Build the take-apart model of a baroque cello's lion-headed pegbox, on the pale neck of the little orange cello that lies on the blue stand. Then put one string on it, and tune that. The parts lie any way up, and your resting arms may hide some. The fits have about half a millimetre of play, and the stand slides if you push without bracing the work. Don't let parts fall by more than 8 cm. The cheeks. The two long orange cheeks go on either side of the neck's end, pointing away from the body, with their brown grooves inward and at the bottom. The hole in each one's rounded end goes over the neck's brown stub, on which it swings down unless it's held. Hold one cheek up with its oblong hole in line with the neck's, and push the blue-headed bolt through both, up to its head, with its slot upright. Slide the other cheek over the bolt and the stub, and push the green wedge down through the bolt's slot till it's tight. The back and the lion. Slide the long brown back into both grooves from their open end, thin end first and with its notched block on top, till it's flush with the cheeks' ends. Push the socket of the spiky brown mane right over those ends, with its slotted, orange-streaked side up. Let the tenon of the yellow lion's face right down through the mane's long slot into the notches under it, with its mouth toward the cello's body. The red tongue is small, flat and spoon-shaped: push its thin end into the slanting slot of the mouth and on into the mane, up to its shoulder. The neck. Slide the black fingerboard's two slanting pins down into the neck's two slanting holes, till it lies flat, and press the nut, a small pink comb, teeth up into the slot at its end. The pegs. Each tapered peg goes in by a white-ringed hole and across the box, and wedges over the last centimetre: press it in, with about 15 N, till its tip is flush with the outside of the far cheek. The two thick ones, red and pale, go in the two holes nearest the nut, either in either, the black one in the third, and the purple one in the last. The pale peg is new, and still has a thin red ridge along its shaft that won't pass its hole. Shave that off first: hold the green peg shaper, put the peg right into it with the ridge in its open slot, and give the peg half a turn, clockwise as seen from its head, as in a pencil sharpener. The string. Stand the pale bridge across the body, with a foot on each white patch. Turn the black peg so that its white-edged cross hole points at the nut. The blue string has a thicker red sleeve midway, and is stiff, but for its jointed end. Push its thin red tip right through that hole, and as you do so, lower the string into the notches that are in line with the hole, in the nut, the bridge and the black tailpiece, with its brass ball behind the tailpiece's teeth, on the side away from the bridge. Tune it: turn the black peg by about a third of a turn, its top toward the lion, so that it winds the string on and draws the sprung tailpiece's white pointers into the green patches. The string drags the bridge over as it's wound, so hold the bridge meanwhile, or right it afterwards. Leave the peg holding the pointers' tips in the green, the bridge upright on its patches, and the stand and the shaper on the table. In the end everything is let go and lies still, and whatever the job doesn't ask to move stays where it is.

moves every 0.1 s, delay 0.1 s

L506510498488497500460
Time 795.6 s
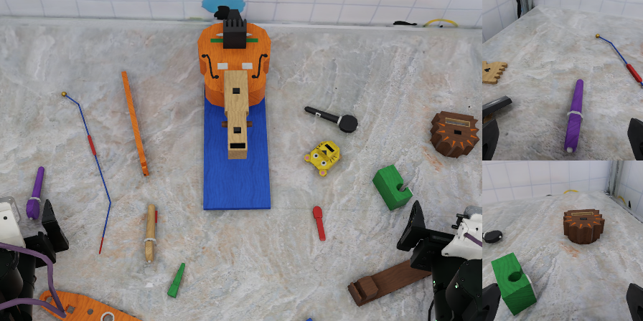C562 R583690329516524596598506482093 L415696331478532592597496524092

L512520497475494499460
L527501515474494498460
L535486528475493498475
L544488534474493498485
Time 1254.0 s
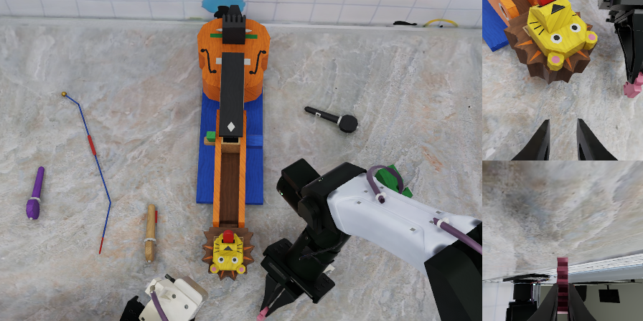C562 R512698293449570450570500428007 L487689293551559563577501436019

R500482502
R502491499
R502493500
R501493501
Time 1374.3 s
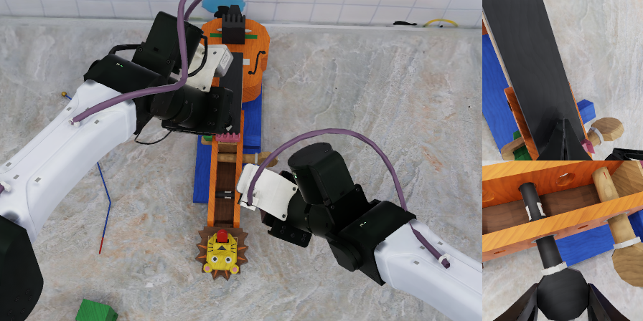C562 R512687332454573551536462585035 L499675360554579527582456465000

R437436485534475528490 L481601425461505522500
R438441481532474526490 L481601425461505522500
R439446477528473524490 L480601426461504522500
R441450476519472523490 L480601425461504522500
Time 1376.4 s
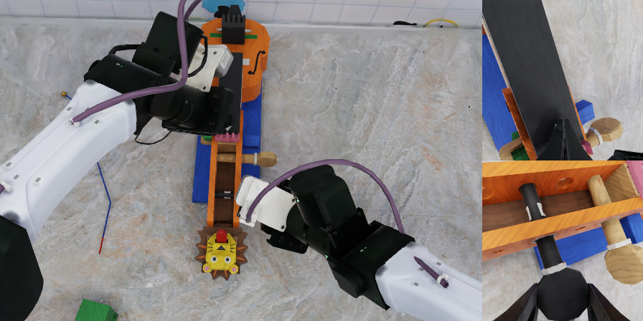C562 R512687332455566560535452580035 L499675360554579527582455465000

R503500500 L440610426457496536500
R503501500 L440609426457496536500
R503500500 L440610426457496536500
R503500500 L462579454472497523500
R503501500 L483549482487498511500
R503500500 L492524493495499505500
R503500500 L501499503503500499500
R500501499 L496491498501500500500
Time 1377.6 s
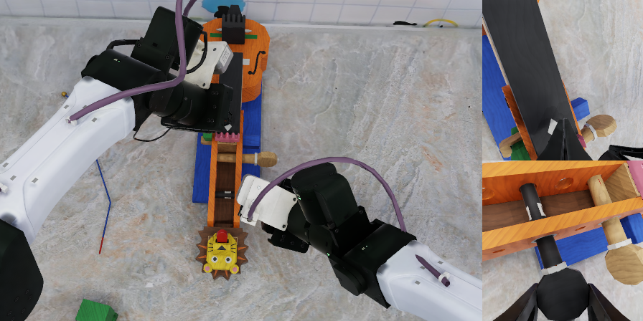C562 R513687332454566559535452581045 L499670360555579527582455465000

R498502498 L492485498
R506497487498500499500 L491494497
R515493476495501497500 L491494497
R531492474491507499500 L492493498
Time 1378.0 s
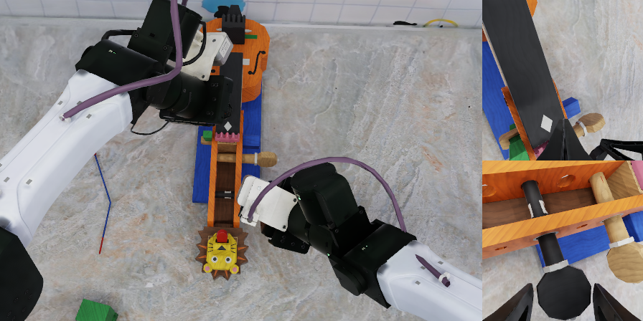C562 R514687330455568558534453581044 L499668360555579527582455465000

R545494476488514501500 L492492499
R564510482481525502500 L492492499
R577525483474532502500 L493492499
R582531483471535503500 L496492498
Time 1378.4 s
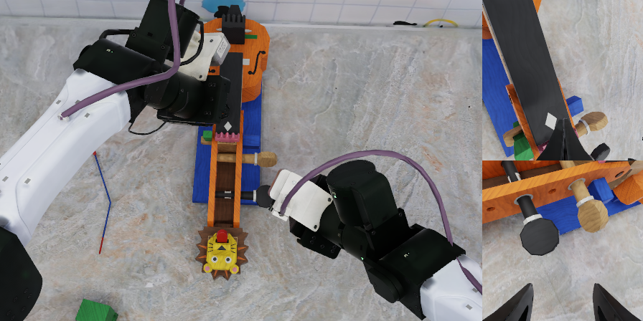C562 R530681329465572560552461576044 L497668360554580527583456466000

R581530482471535504500 L499491498
R577526481471534506500 L500491498
R573521482473534507500 L500492498
R571514486474534507491 L500494499
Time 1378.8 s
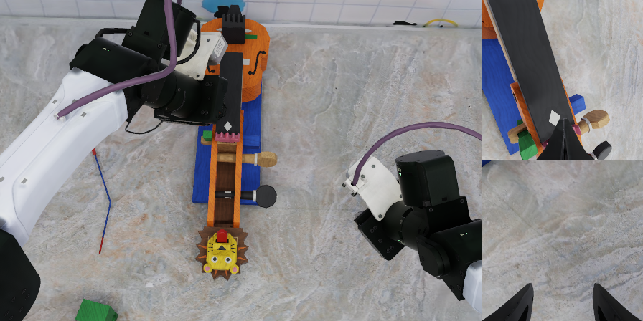C562 R562687327487587548583482553042 L497667360554579528582456464000

R569513489475534507491 L500497499
R569517488474535507495
R568518485473535508500 L501503500
R566517484473536508500 L501503500
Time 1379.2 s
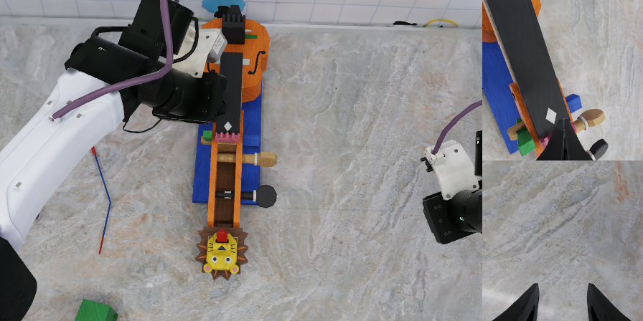C562 R589690328499595531598495519035 L497666360555579528582456464000

R566516485473536508500 L501503500
R563515485473535508500 L501503500
R562515484473535507500 L501503500
R553514484476530506500 L501503500
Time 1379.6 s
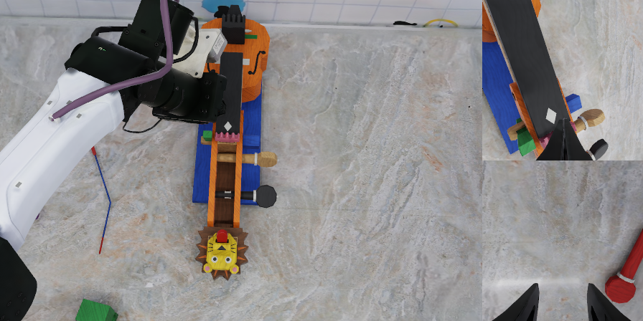C562 R611692330500599515599502487035 L497666360555579528582456464000

R545512484478526505500 L500503500
R530511487483519504500 L500503500
R521510490487514503500 L500503500
R507509488489508503500 L500503500
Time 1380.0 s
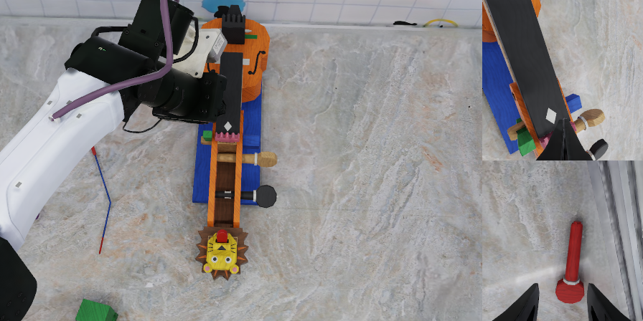C562 R627694332499600504593502464035 L497666360555579528582456464000

R499508487490505503500 L500502500
R495508486491503503500 L500502500
R494508487491503502500 L500502500
R494508487492502502500 L500502500
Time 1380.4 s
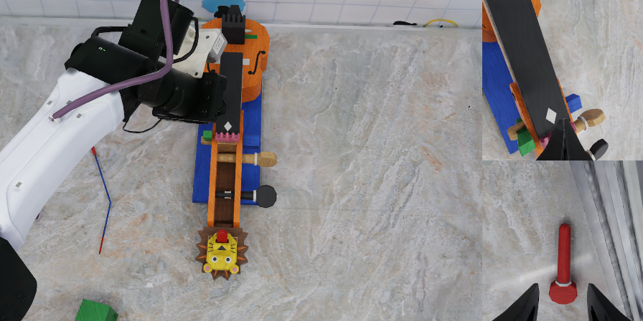C562 R627694332498600503593502463035 L497666359555579528582456464000

R495508488492502502500 L501502500
R495508490493502502500
R496506493495501501500
R497502496
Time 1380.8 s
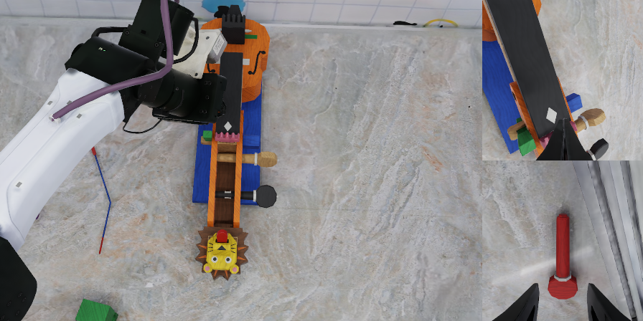C562 R627696329497600496592502460035 L497666359554579528582456464000

R498500499
hold
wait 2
R500513504503499498500
R501526509506499497500
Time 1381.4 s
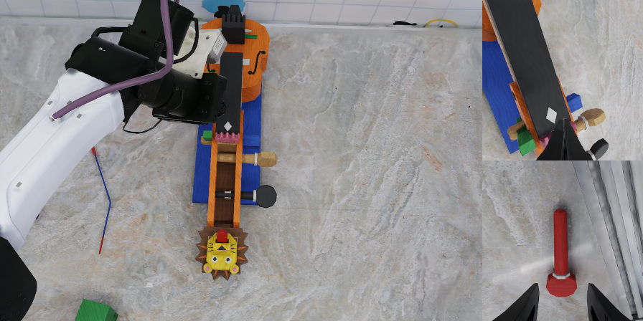C562 R626698328497600495592501460035 L497666359554579528582456464000

R500533507505499497500
R501530508505499497500
R502523509504499498500
R500522506503499499500
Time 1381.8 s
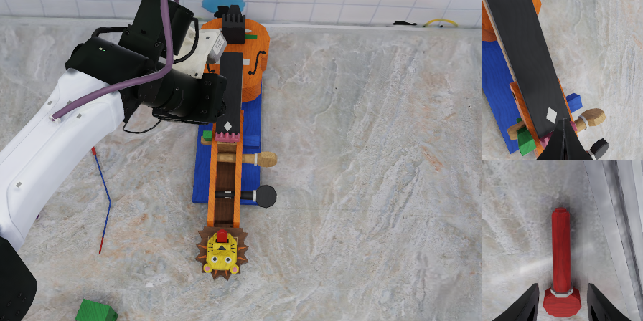C562 R626705327497600496592501460035 L497666359554579528582456464000

R500517505
R499513504
R500508506
R500507506
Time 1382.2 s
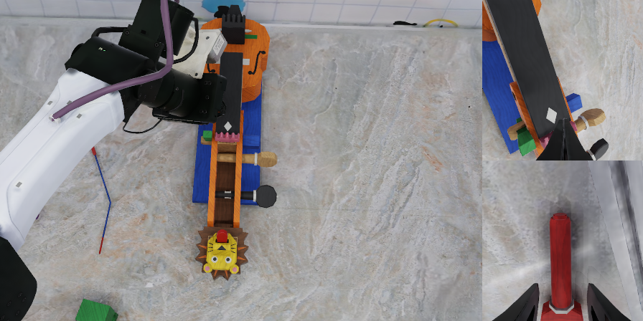C562 R626707327497600496592501460035 L497666359554579528582456464000

R500507505
R499507505
R499506504
R499505503
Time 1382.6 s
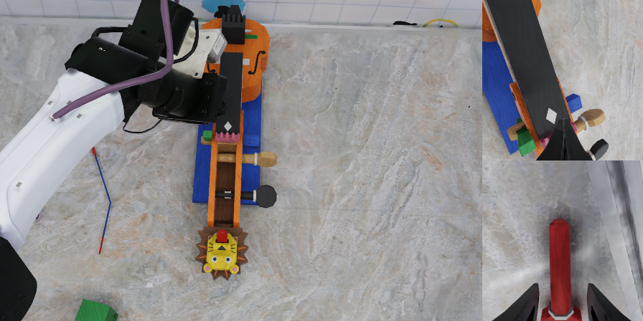C562 R626708327498600497592501460035 L497666359555579528582456464000

R499503503
hold
hold
hold
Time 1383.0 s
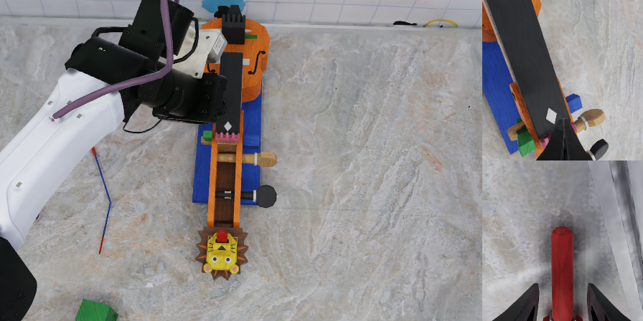C562 R626709328498600497592501461035 L497666359555579528582456464000

hold
R500499499499500500465
R500499499499500500465
R500499499499500500486
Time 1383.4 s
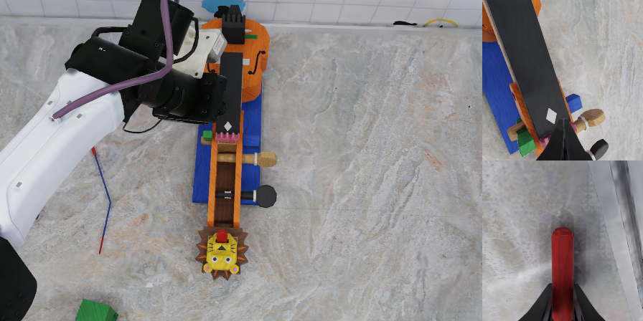C562 R626709328498600497592501461014 L497666360555579528582456464000

R500499499500500500487
R499499500500500500487
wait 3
R497486495498500501490
R494472491496500502490
R497464495498500501490
R502458502502500499490
R503465503503500498490
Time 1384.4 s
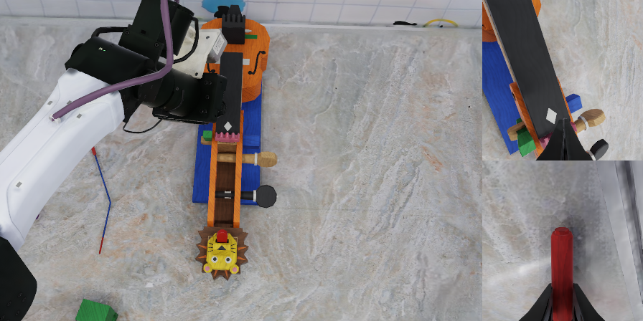C562 R625705328496600494592501461014 L497666359555579528582456464000

R501472501503500498490
R501477499
R501479500503500498490
R502479501503500498490
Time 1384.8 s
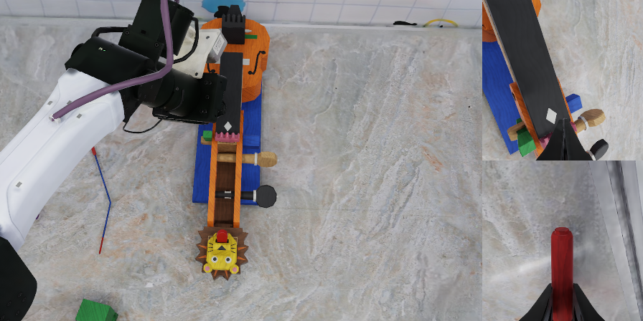C562 R625703328496600494592501461014 L497666359555579528582456464000

R502479501504500498490
R502481502504500498490
R502487501
R501496500
